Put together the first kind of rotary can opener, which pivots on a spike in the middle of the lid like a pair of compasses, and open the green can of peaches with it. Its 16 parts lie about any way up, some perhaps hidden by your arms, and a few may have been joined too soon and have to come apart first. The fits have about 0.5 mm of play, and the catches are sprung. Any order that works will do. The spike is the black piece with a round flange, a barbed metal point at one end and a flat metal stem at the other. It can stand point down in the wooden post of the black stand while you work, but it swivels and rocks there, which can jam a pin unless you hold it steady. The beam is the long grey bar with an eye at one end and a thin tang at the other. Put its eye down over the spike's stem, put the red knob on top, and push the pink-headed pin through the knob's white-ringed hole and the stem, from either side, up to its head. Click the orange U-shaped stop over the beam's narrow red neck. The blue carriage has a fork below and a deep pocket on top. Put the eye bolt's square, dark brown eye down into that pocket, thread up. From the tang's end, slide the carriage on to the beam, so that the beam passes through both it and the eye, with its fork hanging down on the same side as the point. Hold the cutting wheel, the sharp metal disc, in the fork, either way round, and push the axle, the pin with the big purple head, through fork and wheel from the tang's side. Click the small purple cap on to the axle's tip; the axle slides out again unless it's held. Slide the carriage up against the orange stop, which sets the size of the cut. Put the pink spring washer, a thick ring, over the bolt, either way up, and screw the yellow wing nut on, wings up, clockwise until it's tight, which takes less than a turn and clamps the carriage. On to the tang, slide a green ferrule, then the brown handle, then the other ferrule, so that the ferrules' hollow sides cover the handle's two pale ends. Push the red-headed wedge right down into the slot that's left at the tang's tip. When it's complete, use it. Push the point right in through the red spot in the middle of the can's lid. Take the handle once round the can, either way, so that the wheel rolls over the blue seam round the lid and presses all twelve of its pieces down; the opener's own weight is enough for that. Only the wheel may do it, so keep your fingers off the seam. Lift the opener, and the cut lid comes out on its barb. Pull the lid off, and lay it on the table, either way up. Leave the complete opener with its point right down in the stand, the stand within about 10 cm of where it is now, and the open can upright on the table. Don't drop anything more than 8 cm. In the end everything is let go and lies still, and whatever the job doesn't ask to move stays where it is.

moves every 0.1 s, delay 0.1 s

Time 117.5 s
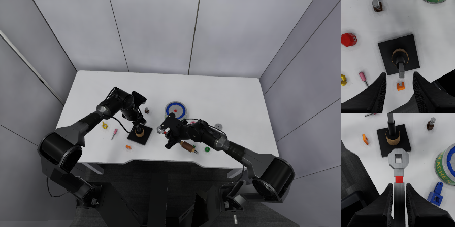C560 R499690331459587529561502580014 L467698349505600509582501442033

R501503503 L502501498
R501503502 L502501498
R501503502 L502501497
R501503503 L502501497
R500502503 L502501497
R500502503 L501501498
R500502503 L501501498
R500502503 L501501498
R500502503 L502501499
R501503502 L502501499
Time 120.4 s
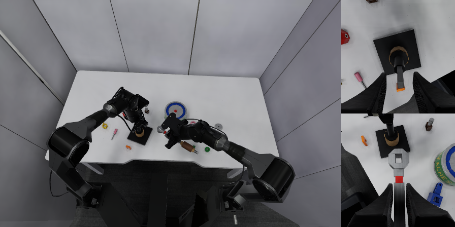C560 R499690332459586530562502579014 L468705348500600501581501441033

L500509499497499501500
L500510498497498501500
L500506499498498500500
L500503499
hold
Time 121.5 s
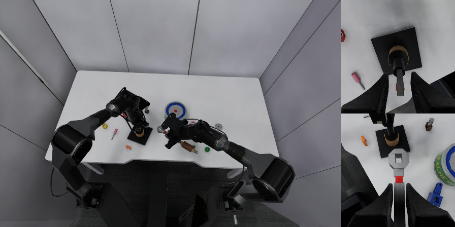C560 R499690332459586530562502579014 L468708347498600498581500441026

L500500500500499499494
L499500500500499500494
L499500500500499500494
L499499500500499500494
L499500500500499500494
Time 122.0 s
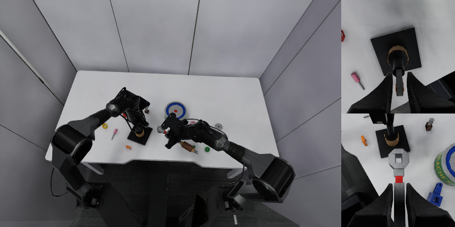C560 R499690332459586530562502579014 L468708347499600498581500441015

L499500500500499500495
L499500500500499500495
L499499500500499500495
L499499500500499500495
L500500500500499499495
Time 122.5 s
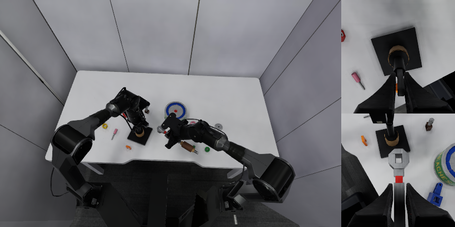C560 R499690332459586530562502579014 L468708347498600498581500441008

L500500500500499499495
L500499500500499499507
hold
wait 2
L500499500500507500500
L500499499500516500500
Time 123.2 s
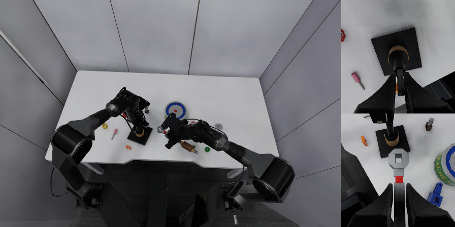C560 R499690332459586530562502579014 L468708347498600498581500441008

L500500499500527500500
L500500499500534500500
L500499499500538500500
L500499499500539500500
L500500499500539500500
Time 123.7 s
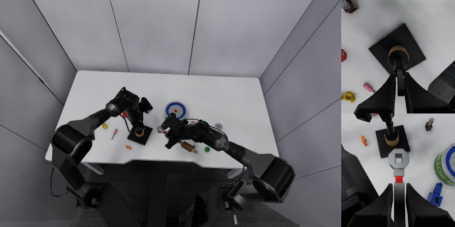C560 R499690332459586530562502579014 L466708346498600499552500415008

L500500499500539500500
L501499499500540500500
L501499499500540500500
L500500499500540500500
L500500499500539500500
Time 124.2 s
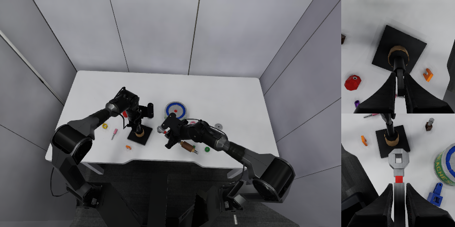C560 R499690332459586530562502579014 L464708346498600500500500400008

L501500499499538500500
L501499499499537500500
L501500498499532500500
L500499498499527500500
L500499498499517500500
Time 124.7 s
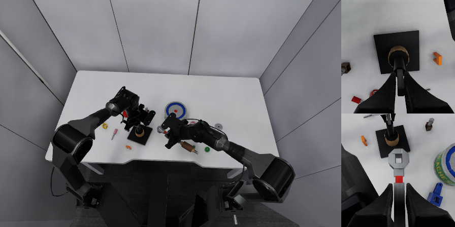C560 R499690332459586530562502579014 L462708347498600501452500412008

L501499498499508500500
L500500498499503500524
L500500498499501500524
L500500498499501500515
hold
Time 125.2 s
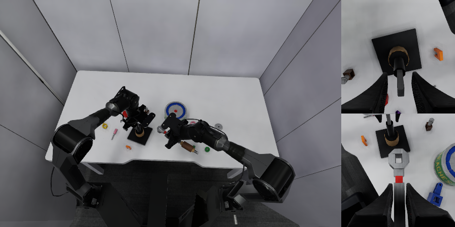C560 R499690332459586530562502579014 L462708347499600501443500418030

hold
hold
hold
hold
hold
L500490500503500498500
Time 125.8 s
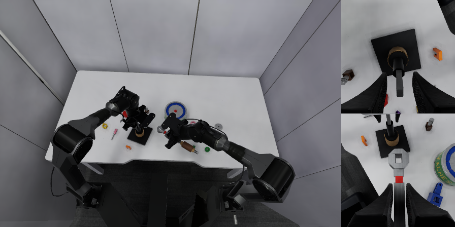C560 R499690332459586530562502579014 L462708346499600501442500418032

L501481501506500496500
L501474501509499495500
L500472501510499494500
L500481501507500496500
L500490501505500498500
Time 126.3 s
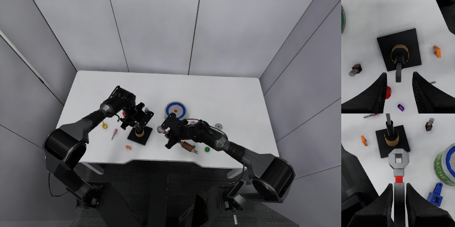C560 R499690332459586530562502579014 L462701346503600507442508419032

L501497501503500499500
L501498501
L501498501
L501498501
L501498501
L501498501
L501498501
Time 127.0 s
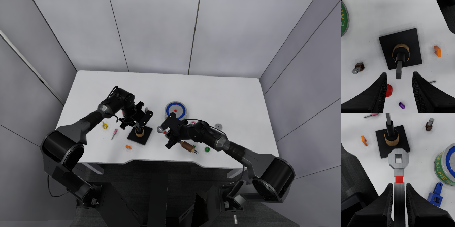C560 R499690332459586530562502579014 L462700346504600509443509419032

L501498501
hold
hold
hold
hold
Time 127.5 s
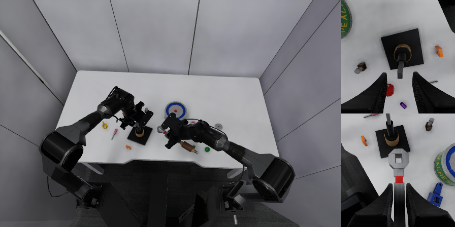C560 R499690332459586530562502579014 L463699347505599510442511419032

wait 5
L492496500499493497500
L484492499498487494500
L473488498498478489500
L466485497497472486500
R490488502 L464486495497468484500
R480476504500499502490 L466488495497467484500
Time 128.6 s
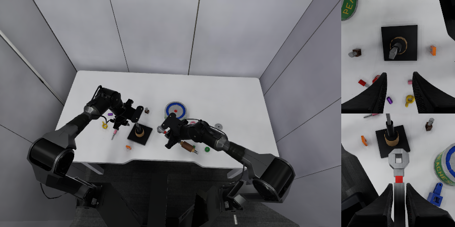C560 R499690332459586530562502579014 L454695345512599511464515408032

R459470506 L468490495498466484500
R444471505500497501490 L469492496499465483500
R437491509 L470493496500465483500
R438510514499499498490 L471495496500465483500
R456525521499501496490 L472496496501466484500
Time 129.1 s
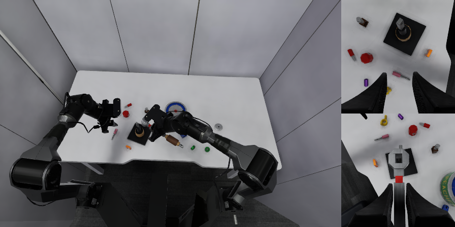C560 R480681336455584529561505579014 L442692343526595518514515402032

R473530525499502496490 L473498497502465484500
R488524519500501497490 L473500497502465484500
R494517514 L473501497503465484500
R496506509 L473504497503466485500
R496499505503499501490 L474506498503467486500
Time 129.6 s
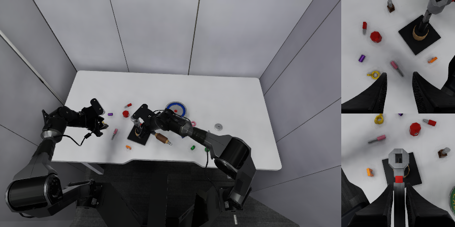C560 R471693343460587527562504578014 L433692342532588534561509421032

R497497503 L478506499503472488500
R498497502 L482506499503477490500
R499498502 L489503501502486494500
R499498502 L494500502502493497500
R499498501 L497498503501496498500
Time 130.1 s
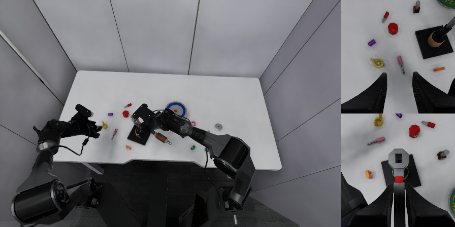C560 R470693344459587528563504578014 L426694342529584546583502444032

R499498501 L499498502
R499498501 L499498502
R499498501 L499498502
R499498501 L499499502
R499498501 L499499502
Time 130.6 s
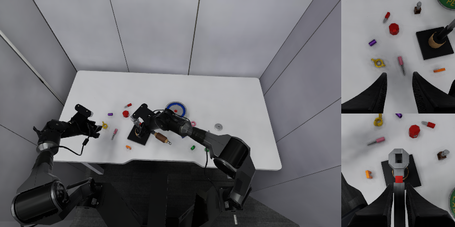C560 R470693344459587528562504578014 L426694342529584546584501445032

R499498501 L499499502
R499498501 L499499502
L499499502
L499499502
hold
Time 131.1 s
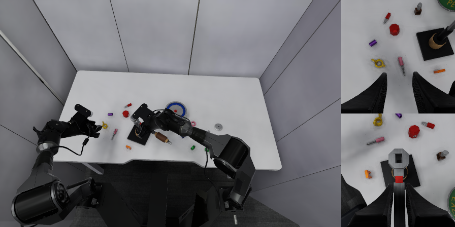C560 R470693344459587529562503578014 L426694342529583547584501446032

hold
hold
hold
hold
hold
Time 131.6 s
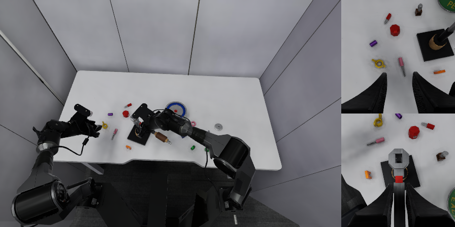C560 R470693344459587529562503579014 L426693342530583547584501446032

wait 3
R500502500
R500503500
R501505500501499500490
R501506500
R502507499
R502506499
R502506498
R502505498
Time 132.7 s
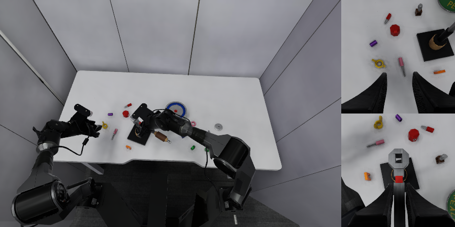C560 R470693344458586530561502579014 L426693342530583547584501446032

R502506498
R503506498
R502506498
R502506498
R503505498
R503505498
R503506498
R502506498
R503506498
R503505498
R502505498
R502506498
R503505498
R502505498
R502505498
R503505498
R502505498
R502505498
R502505498
R502505498
R502505498
R502505498
R502505499
R501503499
R501502500
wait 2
R502502500
R503504500
R502503500
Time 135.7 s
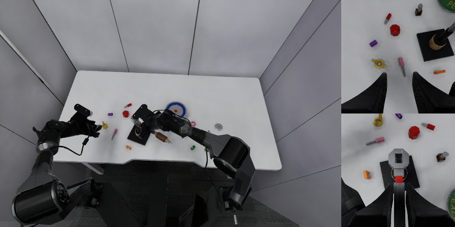C560 R470694344459586530561502579014 L426693342530583547584501446032

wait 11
R500498500
R499497499
R499498499
R499498500
R499498500
R499498500
R499498499
R499498499
R499498500
R499498500
R499498500
R499498500
R499498500
R499498499
R499498499
R499498500
R499498500
R499498499
R499498499
R499498500
R499498500
R499498499
R499498500
R499498499
R499498499
R499498500
R499498499
R499498499
R499498500
R499498499
R499498499
R499498500
R499497499
R498497499
R498497499
R498497499
R498497499
R498497499
R499498499
hold
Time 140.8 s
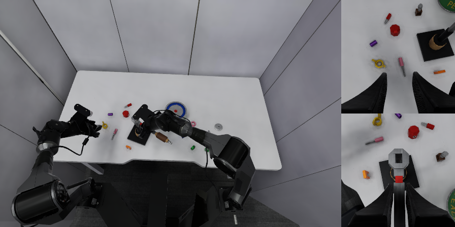C560 R471694344459586530561502579014 L426693342530583547584501446032

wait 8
R500501501
R500502501
R500504500
R500505500
R500506500
R499508500
R500508500
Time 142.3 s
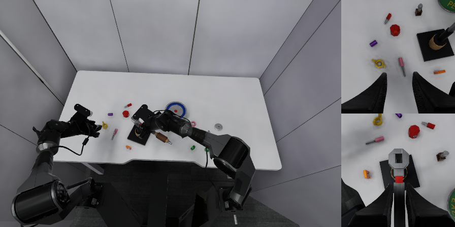C560 R470694344459586530561502579014 L426693342530583547584501446032

R500508500
R500507500
R500507500
R500507500
R500507501
R500507501
R500507501
R500507500
R500507500
R501506500
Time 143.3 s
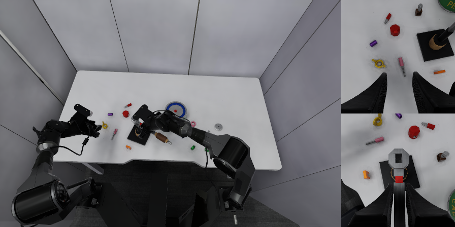C560 R470695344459586530561502579014 L426693342530583547584501446032

R501505500
R501505500
R501505500
R501505500
R500504500
R500504501
R500504501
R500503501
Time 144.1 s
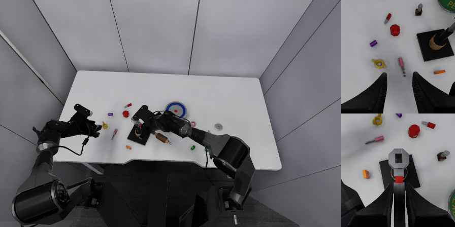C560 R470696344459586530561502579014 L426693342530583547584501446032

R500503500
R500503500
R500503501
R500503500
R500503500
R500503500
R500504500
R500506500
R500506500
R500505500
R500504500
R500504500
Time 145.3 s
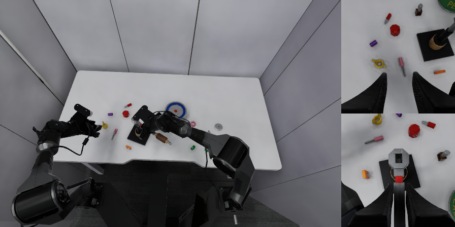C560 R470696344459586530561502579014 L426693342530583547584501446032

R500504500
R500504500
R500504500
R500504500
R500503500
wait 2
R500503500
R500506500
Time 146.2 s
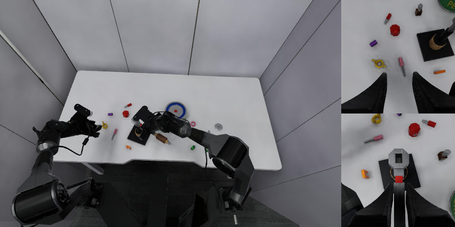C560 R470697344459586530561502579014 L426693342530583547584501446032

R500506500
R500507500
R500507500
R500506500
R500507500
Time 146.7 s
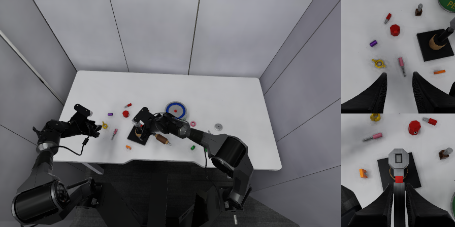C560 R471700344459586530561502579014 L426693342530583547584501446032

R500507500
R500506500
R500506500
R500507500
R500507500
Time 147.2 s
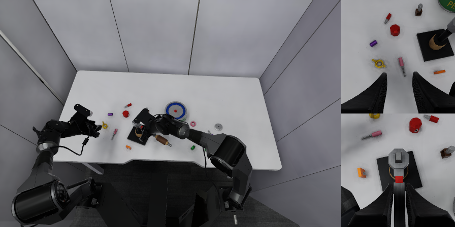C560 R471703344459586530561502579014 L426693342530583547584501446032

R499507499
R499507499
R500506500
R500504500
hold
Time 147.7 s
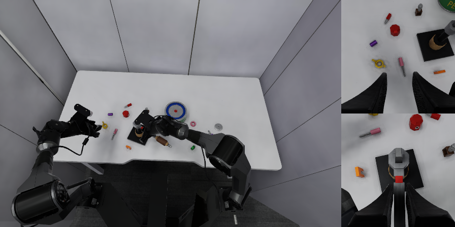C560 R470705344459586530561502579014 L426693342530583547584501446032

hold
hold
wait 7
R501500499500500500523
R501500499500500500523
R501500500500500500518
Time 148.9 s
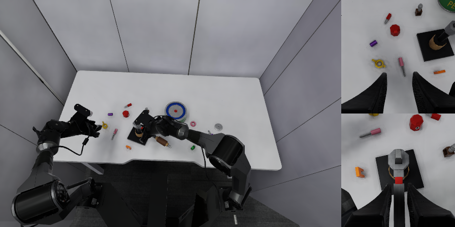C560 R470706344459586530561502579026 L426693342530583547584501446032

hold
hold
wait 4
R505492496
R510483493
R516475490499500499513
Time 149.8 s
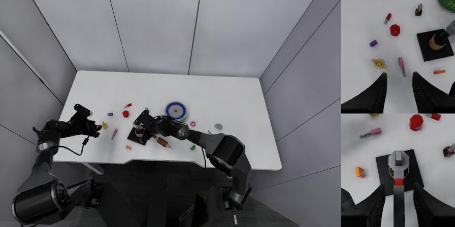C560 R471705344458586530561502579036 L426693342530583547584501446032

R520470487498500497513
R528475483496500494507
R536482480494499490500
R541487478493499488500
R531493485495500491500
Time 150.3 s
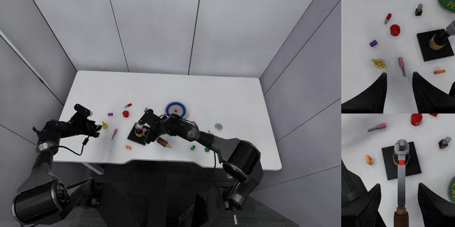C560 R479695337462589526560502580048 L426693342530583547584501446032

R529499487496500491500
R527504488496501491500
R528505487495501490500
R525504489496501491500
R521503491497501493500
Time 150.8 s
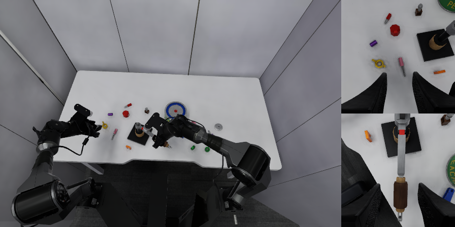C560 R489695331472594520559501581048 L426693342530583547584501446032

R518504494497501494500
R515505495497501495500
R513505496498501495500
R512505496498501496500
R512505497498501496500
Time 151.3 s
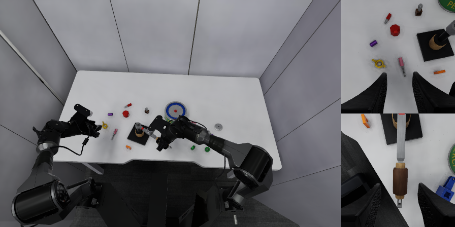C560 R494697328478596516559500581048 L426693342530583547584501446032

R511504497498501496500
R510503497499501496500
R508502498499500497500
R506500499
R505499500
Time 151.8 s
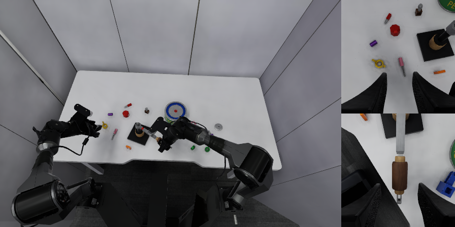C560 R496699327481597515559500581048 L426693342530583547584501446032

R505499500
R505499500
R504499500
R504499500
R504499500
R504499500
R504499500
R504499500
R503499501
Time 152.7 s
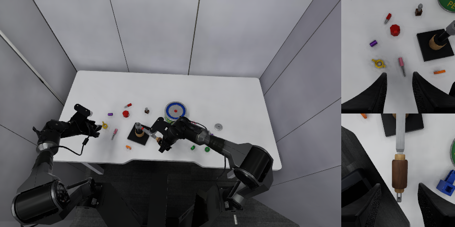C560 R496699327482597514559500581048 L426693342530583547584501446032

R502499501
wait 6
R500508499503502502500
R499515498505503504500
R498514499505503504500
R494512501504501504500
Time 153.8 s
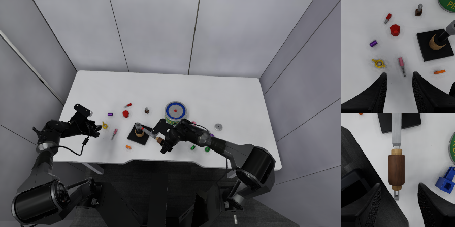C560 R499702327482597516561498579048 L426693342530583547584501446032

R492510502503501504500
R492511502503500503500
R492509502
R493510502
R493511501
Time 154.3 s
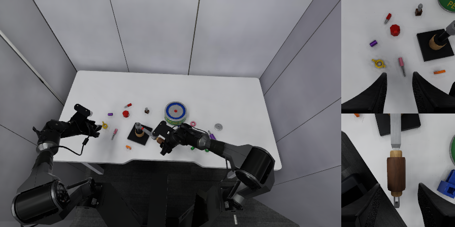C560 R498705327480596520562496579048 L426693342530583547584501446032

R494512501
R493512501
R494511501
R494508501
R495506500
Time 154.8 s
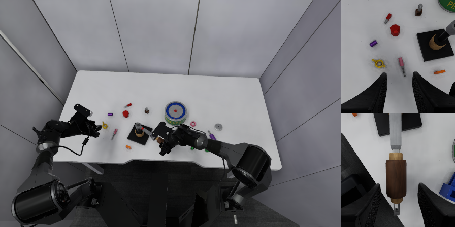C560 R497708328480596520562496579048 L426693342530583547584501446032

R496504500
R496504500
R496504500
R496504500
R496504500
R496504500
R497503499
R498501499
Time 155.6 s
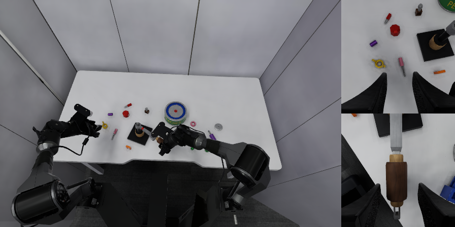C560 R496709328479596521561496579048 L426693342530583547584501446032

hold
hold
R499500500500500500460
R499500500500500500460
R500500500500500500465
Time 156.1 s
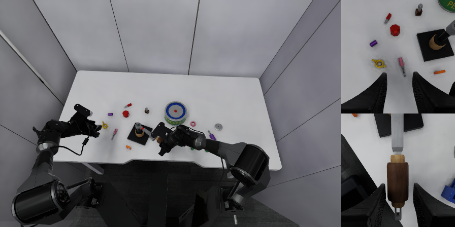C560 R496709328479596521561496579035 L426693342530583547584501446032

R500500500500500501474
R499500500500500501474
R500500500500500500474
hold
hold
